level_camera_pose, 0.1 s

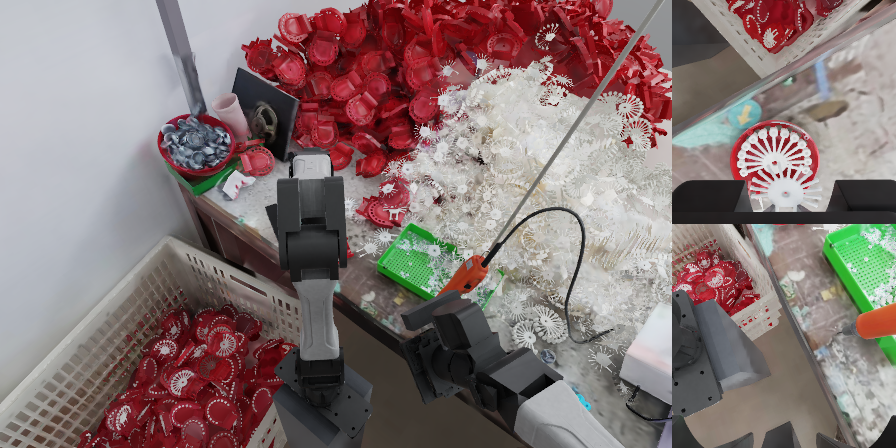R 166 745 265, -25 83 49, 89 0 46, 55. L 4 806 620, 4 100 4, -37 -3 93, 16. Camera 1302, 0 78 63, 100 0 0
R541686316475583549589500546055 L501701405504600504463497593016

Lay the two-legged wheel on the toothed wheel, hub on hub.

L501703404505600501467501594001
